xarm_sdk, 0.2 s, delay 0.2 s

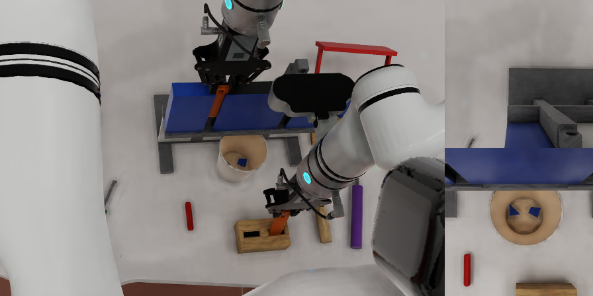R 229 -49 92, 3 0 -100, 5 -100 0, 18. L 352 56 228, -1 0 -100, 5 -100 0, 18. Camera -2 201 860, 38 -20 -90, -8 -98 18
right.set_servo_cartesian([228.5, -49.1, 92.3, 179.8, -1.4, 2.9])
right.set_gripper_position(251)
left.set_servo_cartesian([351.7, 55.5, 227.6, -179.8, 0.3, 2.6])
left.set_gripper_position(251)

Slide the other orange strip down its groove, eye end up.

right.set_servo_cartesian([230.5, -49.1, 102.4, 179.7, -1.3, 2.8])
right.set_gripper_position(0)
left.set_servo_cartesian([351.2, 58.3, 247.5, -179.9, 0.5, 2.9])
left.set_gripper_position(457)
